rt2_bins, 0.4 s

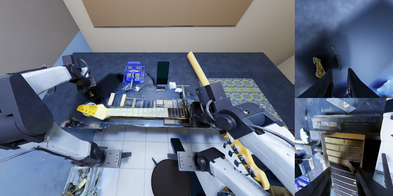R 205 -206 129, 40 -1 -92, -92 0 -40, 37. L 399 379 77, 40 14 -91, 35 -93 2, 23. Camera 35 0 570, 49 3 -87, 3 -100 -2

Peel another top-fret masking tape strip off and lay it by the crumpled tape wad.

0 125 125 119 128 128 129 174 123 112 158 135 105 96 182
